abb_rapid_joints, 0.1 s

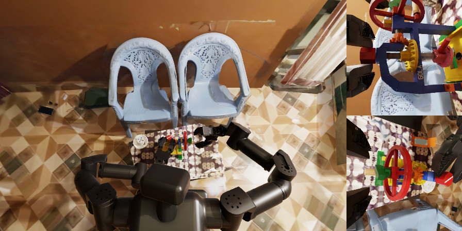R joints -63 -65 81 -107 -27 14 49, 411 -154 244, 1 61 -79, 99 10 10, 56. L joints -50 44 -103 -128 -125 7 -76, 395 19 291, 91 -24 -34, 26 97 1, 32. Camera 35 -27 1405, 43 2 -90, 2 -100 -1
T_ROB_R: MoveAbsJ [-62.5,-65.4,81.4,-106.8,-27.4,13.9,48.7], vmax, fine, tool0;
T_ROB_R: g_MoveTo 55.6;
T_ROB_L: MoveAbsJ [-49.5,44.4,-103.3,-127.6,-125.1,6.7,-75.9], vmax, fine, tool0;
T_ROB_L: g_MoveTo 31.8;

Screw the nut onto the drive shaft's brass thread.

T_ROB_R: MoveAbsJ [-56.0,-73.4,82.7,-112.1,-18.6,-0.1,33.2], vmax, fine, tool0;
T_ROB_R: g_MoveTo 62.8;
T_ROB_L: g_MoveTo 0.5;
